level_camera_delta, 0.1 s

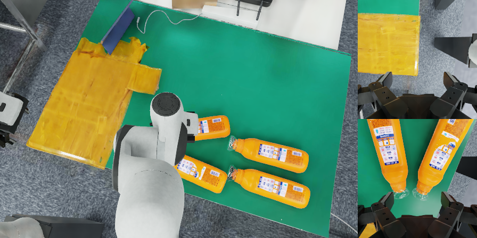R -31 1021 275, 0 100 0, -1 0 -100, 79. L -461 848 268, 0 100 -1, -25 -1 -97, 85. Camera 1223, 0 95 32, 100 0 0

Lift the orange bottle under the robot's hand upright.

R489535528499493500501
